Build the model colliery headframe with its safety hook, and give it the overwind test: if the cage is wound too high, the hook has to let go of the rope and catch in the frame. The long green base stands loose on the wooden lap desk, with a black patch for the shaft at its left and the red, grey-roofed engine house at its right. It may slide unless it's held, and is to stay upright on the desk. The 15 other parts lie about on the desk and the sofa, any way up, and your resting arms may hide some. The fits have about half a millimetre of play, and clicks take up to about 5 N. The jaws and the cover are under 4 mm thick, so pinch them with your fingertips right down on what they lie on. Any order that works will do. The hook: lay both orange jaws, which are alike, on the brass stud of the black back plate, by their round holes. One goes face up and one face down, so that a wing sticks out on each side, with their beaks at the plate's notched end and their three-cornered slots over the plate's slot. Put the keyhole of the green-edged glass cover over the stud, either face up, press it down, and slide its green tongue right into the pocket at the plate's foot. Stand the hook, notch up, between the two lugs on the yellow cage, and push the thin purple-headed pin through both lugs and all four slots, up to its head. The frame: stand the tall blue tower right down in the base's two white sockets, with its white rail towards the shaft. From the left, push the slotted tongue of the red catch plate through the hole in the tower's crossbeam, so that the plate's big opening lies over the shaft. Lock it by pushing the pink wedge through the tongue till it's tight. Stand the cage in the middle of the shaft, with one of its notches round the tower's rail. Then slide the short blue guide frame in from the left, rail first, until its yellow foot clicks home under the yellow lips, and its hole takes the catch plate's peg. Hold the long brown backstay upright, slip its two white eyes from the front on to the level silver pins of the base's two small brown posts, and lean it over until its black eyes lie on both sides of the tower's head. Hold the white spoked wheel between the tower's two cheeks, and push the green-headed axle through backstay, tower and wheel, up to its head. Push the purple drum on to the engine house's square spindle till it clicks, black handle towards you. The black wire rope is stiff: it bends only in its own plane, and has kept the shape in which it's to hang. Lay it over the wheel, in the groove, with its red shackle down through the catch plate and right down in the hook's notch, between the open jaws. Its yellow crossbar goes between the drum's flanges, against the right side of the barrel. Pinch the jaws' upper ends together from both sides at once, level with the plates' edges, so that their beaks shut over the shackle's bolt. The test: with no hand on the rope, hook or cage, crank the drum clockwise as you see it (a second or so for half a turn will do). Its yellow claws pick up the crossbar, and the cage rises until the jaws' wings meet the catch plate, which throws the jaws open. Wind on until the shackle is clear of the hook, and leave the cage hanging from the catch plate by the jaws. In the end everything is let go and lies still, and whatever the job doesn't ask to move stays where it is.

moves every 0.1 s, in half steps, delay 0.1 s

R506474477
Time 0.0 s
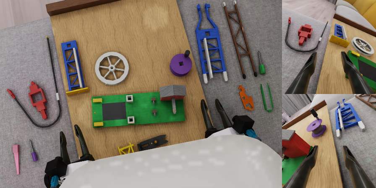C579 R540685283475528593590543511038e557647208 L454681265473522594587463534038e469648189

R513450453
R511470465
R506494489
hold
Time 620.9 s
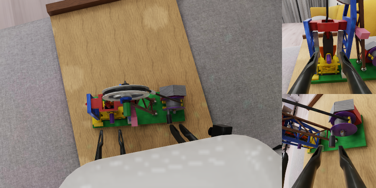C579 R517671266450549571576565509025e576632245 L481664262498500600600500502033e466646184

hold
hold
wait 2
R500502502
R497502504
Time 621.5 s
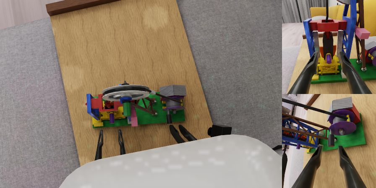C579 R517672265451550571576565506025e576633245 L481664262498500600600500502033e466646184

R497502504
hold
R497500504
R497502506
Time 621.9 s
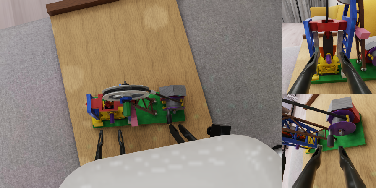C579 R517672266451551571576565506025e576633245 L481664262498500600600500502033e466646184

R497502506
R497502504
R497502504e490496511
R497502506e490496513
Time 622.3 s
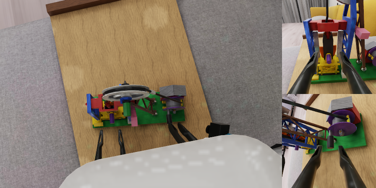C579 R516673267451551571576565506025e575633246 L481664262498500600600500502033e466646184

R495500505
R497502504
R497502504
R497502504
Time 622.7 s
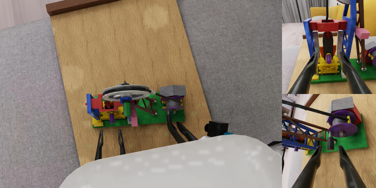C579 R516673267451550571576565506025e574632247 L481664262498500600600500502033e466646184

R497502504
R497502506
R495502505
R495502503
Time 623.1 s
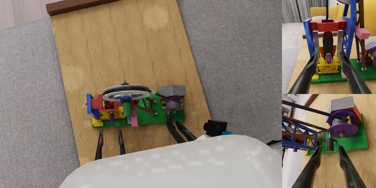C579 R515674268451551571576565506025e573632247 L481664262498500600600500502033e466646184

R497502504
R497502506
R497500506
R497500504
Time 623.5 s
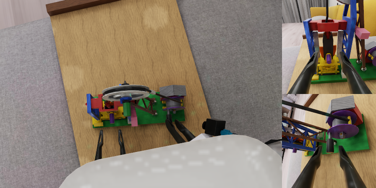C579 R515674269451551571576565506025e573633248 L481664262498500600600500502033e466646184

R497502504
R497502506
R497502506
R495502505
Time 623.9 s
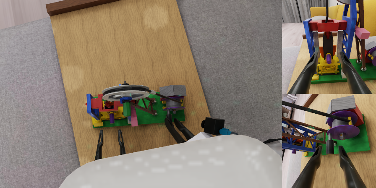C579 R515675269451551571576565506025e572633248 L481664262498500600600500502033e466646184

R495502503
R497502504
R497502506
R497500506
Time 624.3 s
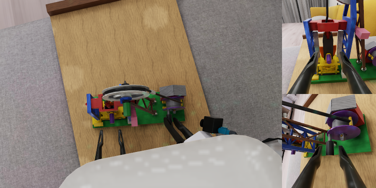C579 R514675270451551571576565506025e572633248 L481664262498500600600500502033e466646184

R497500506
R497502506
R497500504500500500475
R498500502500500500475
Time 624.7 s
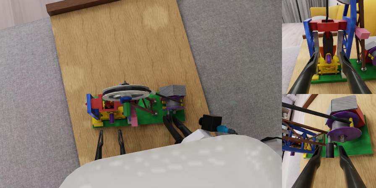C579 R514676271451551571576565506018e571633248 L481664262498500600600500502033e466646184

R498500500502500500488
R500500500502500500489
R500500500500500500489
R500500500500500500489
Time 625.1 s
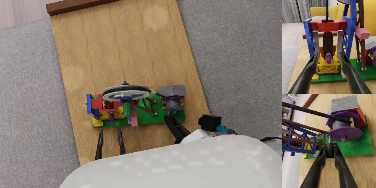C579 R513676271451550571576565506012e571633248 L481664262498500600600500502033e466646184

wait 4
R506496501
R512490502
R520492501
R524496502
R526502502
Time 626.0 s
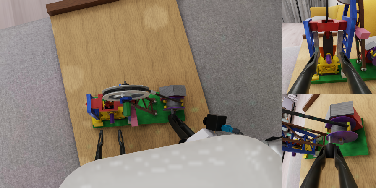C579 R516674271451550571576565507012e574632248 L481664262498500600600500502033e466646184

R526506502
R524512502
R520518501
R516524500
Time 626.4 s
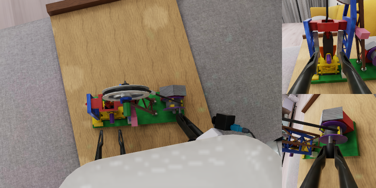C579 R520675272451549572575566507012e576630248 L481664262498500600600500502033e466646184

R512526500
R504524499
R498524498
R492522499
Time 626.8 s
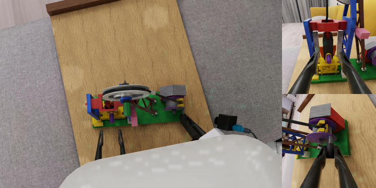C579 R523680272451550572576565506012e576631247 L481664262498500600600500502033e466646184

R488522498
R484518498
R480514497
R476510496
